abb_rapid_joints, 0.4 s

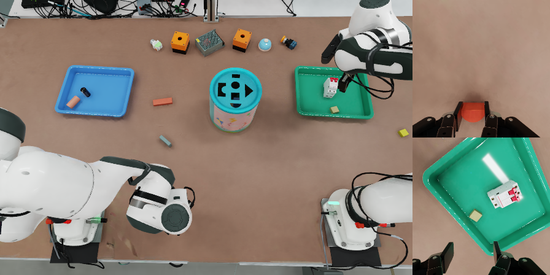R joints 14 -5 -6 -136 -16 122 -35, 446 -520 192, -10 -26 -96, 80 -60 7, 61. L joints -89 10 -8 -150 10 154 -156, -44 126 25, 7 8 -99, 76 -65 0, 34. Camera -98 3 1024, 36 2 -93, 1 -100 -2
T_ROB_R: MoveAbsJ [13.9,-4.9,-6.4,-136.2,-15.8,122.1,-35.0], vmax, fine, tool0;
T_ROB_R: g_MoveTo 60.8;
T_ROB_L: MoveAbsJ [-89.5,9.8,-8.0,-150.3,9.6,154.1,-155.5], vmax, fine, tool0;
T_ROB_L: g_MoveTo 34.1;

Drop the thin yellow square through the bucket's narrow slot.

T_ROB_R: MoveAbsJ [9.7,-3.0,-10.2,-137.6,-18.5,121.0,-34.1], vmax, fine, tool0;
T_ROB_R: g_MoveTo 61.5;
T_ROB_L: MoveAbsJ [-89.6,9.7,-7.6,-150.3,9.3,154.2,-155.3], vmax, fine, tool0;
T_ROB_L: g_MoveTo 0.0;
